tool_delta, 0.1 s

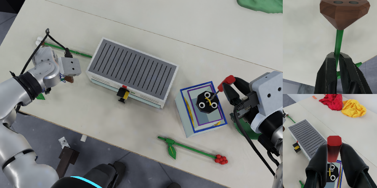R 172 494 156, -45 43 78, 87 1 50, 17. L -275 773 249, -22 97 -5, 26 1 -97, 6. Camera 827, 0 96 26, 100 0 0

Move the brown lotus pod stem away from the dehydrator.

R500500500500500500483 L492489507498502493494
